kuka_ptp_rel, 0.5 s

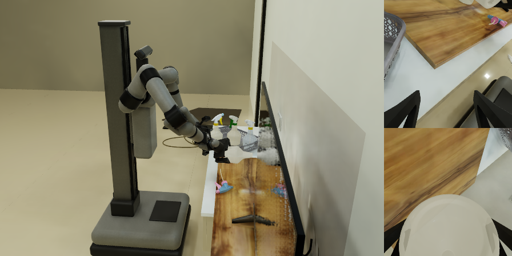R joints -53 35 -93 -101 -59 20 -16, 467 39 116, 56 52 -65, 6 75 65, 82. L joints -14 86 -70 -85 73 -45 -49, 329 347 81, 57 -72 -39, -67 -68 29, 58. Torso joints 338. Base. Camera 453 -1679 892, -10 93 -34, 99 11 0

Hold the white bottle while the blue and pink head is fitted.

R: PTP_REL {A1 3.42, A2 -4.30, A3 -5.87, A4 1.75, A5 -13.83, A6 13.59, A7 2.28}
R: GRIP(41.3)
L: PTP_REL {A1 -1.27, A2 -1.05, A3 9.58, A4 -9.17, A5 -5.40, A6 18.48, A7 2.48}
L: GRIP(58.7)
